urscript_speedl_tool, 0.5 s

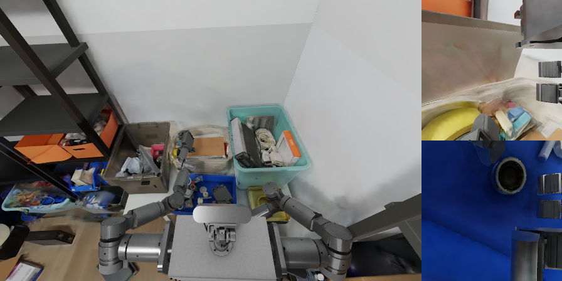R 20 1172 474, -3 100 1, -9 1 -100, 55, tips -60 -60 141, -74 -124 140, -50 -142 139, -6 -90 64. L -267 993 853, -78 61 15, -6 -30 95, 67, tips -58 74 135, -70 148 129, -49 176 130, -11 105 33. Camera 1214, -2 75 66, 100 3 0

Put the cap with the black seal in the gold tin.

speedl(in_tool([-0.003, 0.001, 0.009, 0.00, 0.00, 0.01]), a=5) # right
rq_move(136) # right
set_thumb([0.000, 0.000, 0.000]) # right
set_index([0.000, 0.000, 0.000]) # right
set_middle([0.000, 0.000, 0.000]) # right
set_ring([0.000, 0.000, 0.000]) # right
speedl(in_tool([0.000, 0.000, 0.000, 0.00, 0.00, 0.00]), a=5) # left
rq_move(120) # left
set_thumb([0.000, 0.000, 0.000]) # left
set_index([0.000, 0.000, 0.000]) # left
set_middle([0.000, 0.000, 0.000]) # left
set_ring([0.000, 0.000, 0.000]) # left
